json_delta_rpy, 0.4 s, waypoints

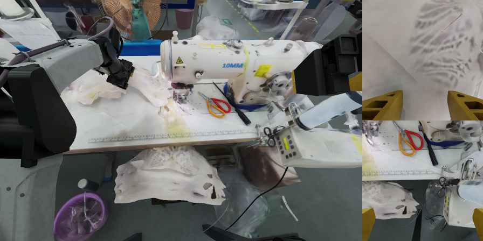R 269 -274 314, 49 0 -87, -2 -100 0, 94. L 614 161 48, 51 -5 -86, 77 -41 49, 41. Camera 116 -9 459, 55 -9 -83, -9 -99 5

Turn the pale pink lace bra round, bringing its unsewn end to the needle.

{"left": {"position": {"x": -9.6, "y": -0.1, "z": -22.0}, "rotation": {"roll": 0.2, "pitch": 3.0, "yaw": -0.3}}}
